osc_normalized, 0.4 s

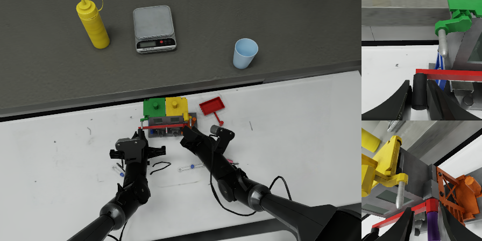R 402 -61 112, 85 36 -39, -4 -69 -72, 21. L 414 94 96, 87 -6 -49, -7 -100 0, 13. Camera 161 1 794, 38 -5 -92, -14 -99 0

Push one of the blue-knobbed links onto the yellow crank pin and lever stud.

[-0.146, -0.064, 0.029, 0.111, 0.206, -0.042, 0.45, 0.000, 0.000, 0.000, 0.000, 0.000, 0.000, 1.00]
